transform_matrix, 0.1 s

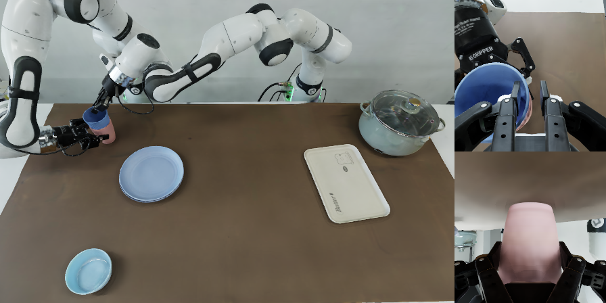R 344 -466 55, -52 77 -37, -83 -56 0, 73. L 306 -479 133, 14 -69 -71, -99 -11 -9, 26. Camera 1048 -40 878, -59 4 -81, 3 100 3
right matrix: 0.206 -0.827 -0.523 0.344 -0.306 -0.562 0.768 -0.466 -0.929 0.002 -0.369 0.055; gripper: 0.073
left matrix: 0.020 -0.990 0.141 0.306 -0.719 -0.112 -0.686 -0.479 0.695 -0.087 -0.714 0.133; gripper: 0.026

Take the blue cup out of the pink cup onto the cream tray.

right matrix: 0.206 -0.827 -0.523 0.344 -0.305 -0.562 0.769 -0.467 -0.930 0.002 -0.368 0.055; gripper: 0.033
left matrix: 0.020 -0.990 0.139 0.306 -0.719 -0.111 -0.686 -0.478 0.695 -0.086 -0.714 0.133; gripper: 0.001
